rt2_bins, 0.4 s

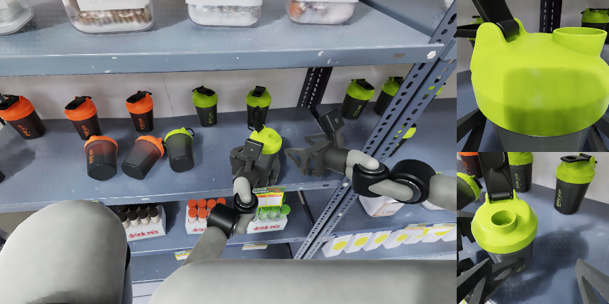R 480 -125 126, 74 58 -35, 61 -79 -1, 78. L 517 -41 64, 89 -45 -3, -45 -89 0, 89. Base. Camera 63 62 532, 70 -1 -72, 0 -100 1

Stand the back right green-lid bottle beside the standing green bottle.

0 129 114 96 131 127 98 0 106 137 129 127 129 127 0 128 128 128
